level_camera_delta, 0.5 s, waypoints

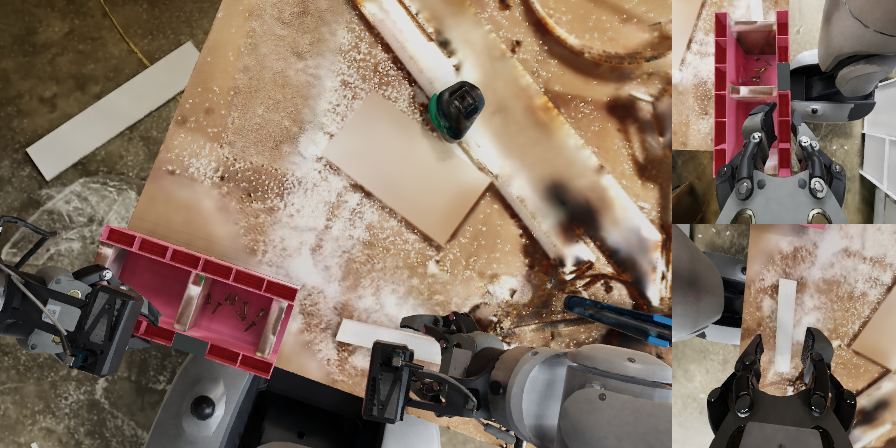R 103 665 -108, -50 86 7, 16 1 99, 54. L -182 621 -76, 66 71 -23, -32 -2 -95, 18. Camera 713, 3 100 5, 100 -3 0

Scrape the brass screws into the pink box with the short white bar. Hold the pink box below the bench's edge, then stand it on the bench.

R516450498501500499501 L522526533501500499482
